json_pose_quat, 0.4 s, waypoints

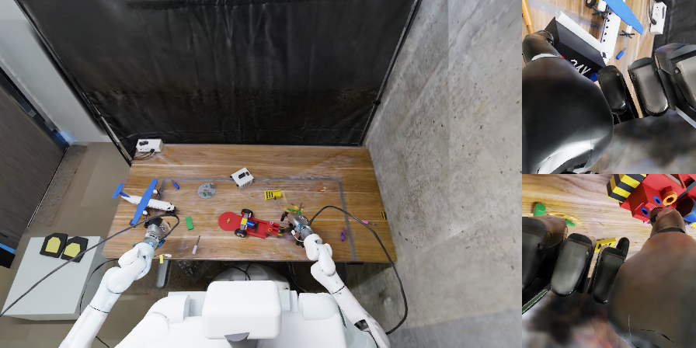R 426 -162 117, 13 48 -87, -96 26 0, 36, tips -29 -138 240, -28 -186 241, -7 -144 142, 13 -146 138, 32 -150 128. L 344 401 237, 27 60 -75, 93 -37 4, 64, tips -40 133 234, -42 212 235, -12 152 144, 5 158 133, 24 162 123. Camera -106 -29 1373, 55 -2 -83, -2 -100 2
{"right": {"position": [0.426, -0.162, 0.117], "rotation": [0.204, -0.585, 0.768, 0.159], "gripper": 0.036, "thumb": [-0.029, -0.138, 0.240], "index": [-0.028, -0.186, 0.241], "middle": [-0.007, -0.144, 0.142], "ring": [0.013, -0.146, 0.138], "little": [0.032, -0.150, 0.128]}, "left": {"position": [0.344, 0.401, 0.237], "rotation": [0.184, -0.770, -0.531, -0.301], "gripper": 0.064, "thumb": [-0.040, 0.133, 0.234], "index": [-0.042, 0.212, 0.235], "middle": [-0.012, 0.152, 0.144], "ring": [0.005, 0.158, 0.133], "little": [0.024, 0.162, 0.123]}}

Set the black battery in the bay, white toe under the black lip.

{"right": {"position": [0.426, -0.161, 0.118], "gripper": 0.035}, "left": {"position": [0.354, 0.349, 0.240], "rotation": [0.155, -0.780, -0.545, -0.266], "gripper": 0.021}}
